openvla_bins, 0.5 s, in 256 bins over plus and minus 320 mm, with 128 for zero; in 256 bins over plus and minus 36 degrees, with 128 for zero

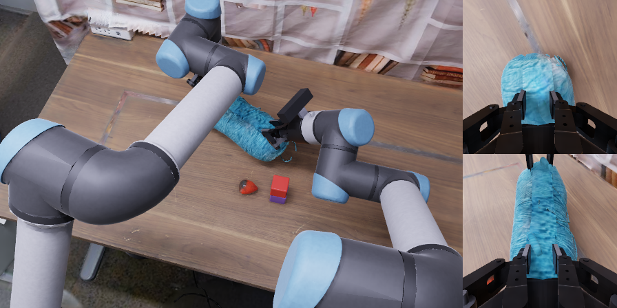R 102 -65 1159, -53 -4 85, 64 -67 37, 26. L -60 -180 1226, 0 49 87, 65 -67 37, 27. Camera 1132, 0 -49 -87

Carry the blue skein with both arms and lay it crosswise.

140 128 128 129 119 113 0 135 133 125 128 119 112 0
